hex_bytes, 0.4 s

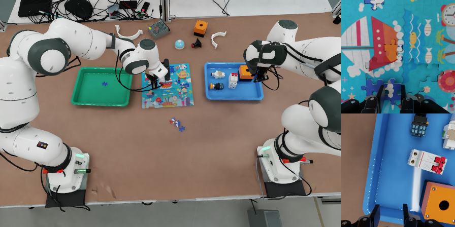R 433 924 621, 0 100 0, -18 0 98, 36. L -108 1053 656, 1 100 0, 9 0 -100, 26. Camera 1076, -1 91 41, 100 1 0

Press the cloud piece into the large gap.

8008008008008008009857FF7FC7FC80680180AD45
